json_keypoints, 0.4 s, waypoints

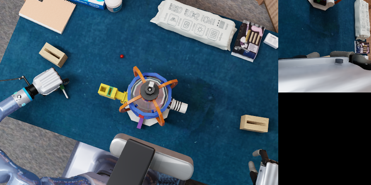R 307 -385 284, 39 52 -76, 88 2 47, 20, tips -23 86 132, -28 124 131, -29 84 76, -47 87 73, -63 88 64. L 336 376 29, -1 -33 -94, 78 -60 20, 30, tips 33 82 134, 38 131 131, 36 85 76, 53 87 71, 71 91 66. Camera 214 -22 1363, 16 6 -99, 35 -94 0
{"right": {"points": [260.1, -447.1, 374.9, 289.5, -385.5, 274.1, 325.0, -384.9, 292.9], "thumb": [-22.8, 85.7, 131.6], "index": [-27.8, 124.1, 131.5], "middle": [-29.4, 83.5, 76.4], "ring": [-47.2, 86.7, 73.0], "little": [-63.5, 88.2, 64.2]}, "left": {"points": [337.2, 415.7, 142.2, 355.9, 361.0, 34.1, 317.0, 390.8, 23.9], "thumb": [32.6, 81.5, 133.9], "index": [37.5, 131.4, 131.5], "middle": [35.9, 84.7, 76.5], "ring": [53.0, 86.8, 71.3], "little": [70.5, 91.1, 65.6]}}

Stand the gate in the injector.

{"right": {"points": [260.2, -447.2, 375.2, 286.9, -385.8, 273.0, 327.7, -385.0, 294.5], "thumb": [-22.8, 85.9, 131.5], "index": [-27.8, 123.9, 131.4]}, "left": {"points": [336.3, 411.3, 129.3, 353.4, 357.6, 20.7, 316.2, 386.3, 11.2]}}
